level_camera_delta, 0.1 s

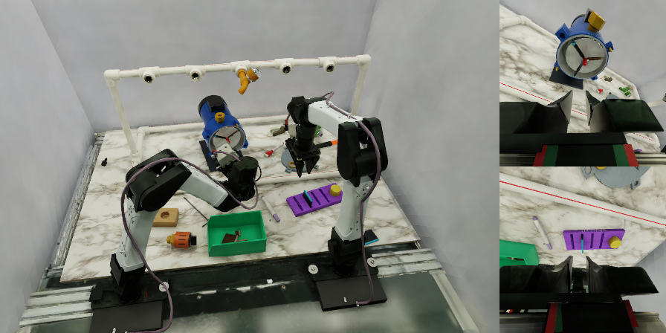R 181 749 758, -3 99 13, 94 -2 34, 24. L -55 737 790, -31 5 95, 83 -47 30, 26. Camera 886, 0 70 72, 100 0 0

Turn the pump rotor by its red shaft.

R516520483485498496501 L495487533505498496501
